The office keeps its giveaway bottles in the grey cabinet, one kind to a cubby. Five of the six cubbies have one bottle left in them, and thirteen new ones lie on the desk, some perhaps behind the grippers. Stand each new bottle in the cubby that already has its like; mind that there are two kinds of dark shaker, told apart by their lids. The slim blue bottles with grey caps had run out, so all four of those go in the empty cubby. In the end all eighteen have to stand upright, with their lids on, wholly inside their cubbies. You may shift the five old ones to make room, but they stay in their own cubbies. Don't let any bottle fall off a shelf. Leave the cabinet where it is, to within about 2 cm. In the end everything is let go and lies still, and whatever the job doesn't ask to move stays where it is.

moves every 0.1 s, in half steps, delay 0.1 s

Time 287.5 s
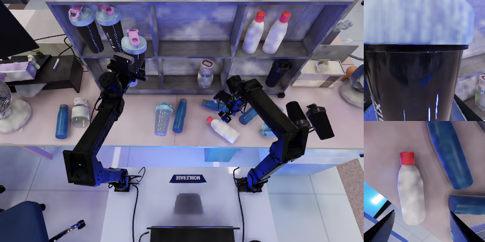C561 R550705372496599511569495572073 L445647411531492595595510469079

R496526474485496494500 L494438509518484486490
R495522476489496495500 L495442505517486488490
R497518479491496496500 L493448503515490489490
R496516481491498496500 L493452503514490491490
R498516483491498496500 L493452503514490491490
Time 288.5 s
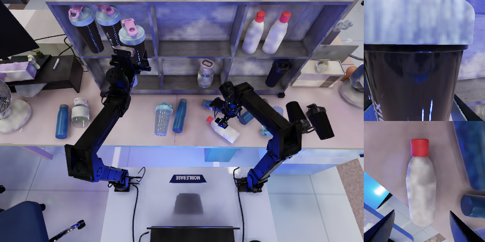C561 R548711367500600501566499575073 L447639415520484597598500480079

R502504490 L491466496511496496490
R502504492 L491468496511496496490
R500504492 L493470496511496496490
R500504492 L493474496509496498490
R499502494 L495482497506496499490
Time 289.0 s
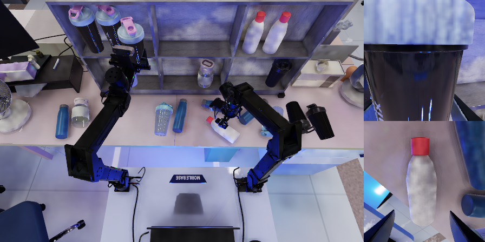C561 R548712366500600500566499575073 L447636414519481596598499481079

R499502496 L498492500
L498496500
hold
hold
hold
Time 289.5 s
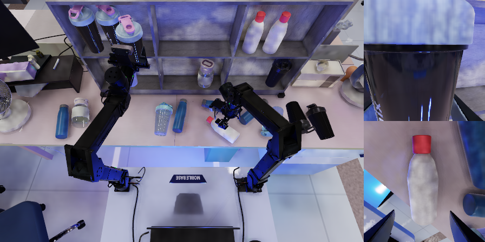C561 R548712366501600499566500575073 L446634414517479596598499482079

R500514500500498500513 L501502521
R500528498500498500513 L502502544
R500536502500498500508 L503506558
R499536506 L500506560
R499536506 L501502558
